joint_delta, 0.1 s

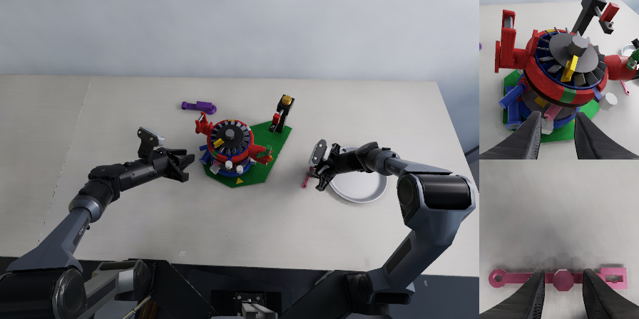R joints -4 114 -53 54 34 -112, 351 -196 23, 19 45 -87, 92 -39 0, 30. L joints 6 76 -31 -82 43 94, 299 183 196, 57 -62 -54, -55 -78 30, 26. Camera -17 24 871, 42 2 -91, 5 -100 0

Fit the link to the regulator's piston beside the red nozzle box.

R500500500500499500498 L500500500500500500501
